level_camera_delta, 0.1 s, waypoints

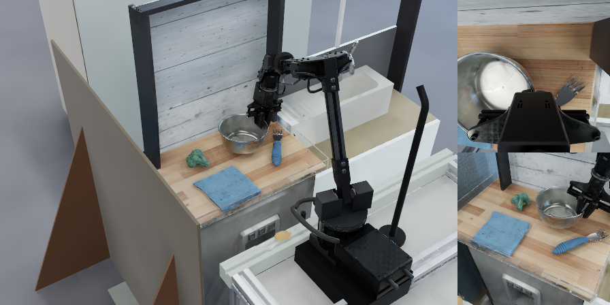R 79 904 1156, -15 98 -13, 84 19 51, 6. Camera 960, 0 65 76, 100 0 0

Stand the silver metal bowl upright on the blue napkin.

R500486504506500500494
